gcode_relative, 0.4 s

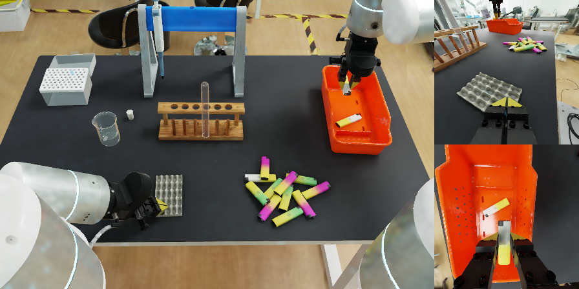R 903 -376 98, 1 -1 -100, 8 100 -1, 21. L 550 138 20, 31 -64 -71, -90 -43 -1, 0. Camera 66 24 859, 63 -2 -78, -2 -100 1

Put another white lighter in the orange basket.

T1 G91 G1 X0.3 Y2.7 Z-0.2 A0.0 B0.0 C0.0 S9.5
